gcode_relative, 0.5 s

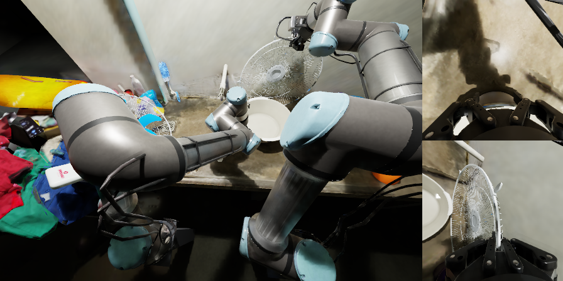R 862 -325 392, 64 4 -77, 77 0 64, 9. L 547 -114 84, 14 -21 -97, 84 55 0, 87. Camera 71 -1 772, 51 8 -86, 7 -100 -5

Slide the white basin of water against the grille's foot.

T1 G91 G1 X0.0 Y0.0 Z0.0 A0.0 B0.0 C0.0 S0.4
T2 G91 G1 X14.0 Y-21.4 Z-0.3 A0.0 B0.0 C0.0 S87.4
